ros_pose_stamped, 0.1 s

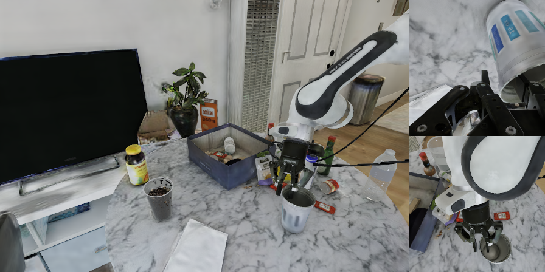R 487 59 109, -17 55 -82, -98 -1 19, 35. Camera 268 608 587, 65 -62 -45, -70 -71 -2
pose: {position: {x: 0.4868, y: 0.0586, z: 0.1093}, orientation: {x: -0.657, y: 0.691, z: 0.271, w: 0.137}}
gripper: {position: 0.0350}

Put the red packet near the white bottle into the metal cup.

pose: {position: {x: 0.4881, y: 0.0582, z: 0.1123}, orientation: {x: -0.657, y: 0.692, z: 0.266, w: 0.137}}
gripper: {position: 0.0352}
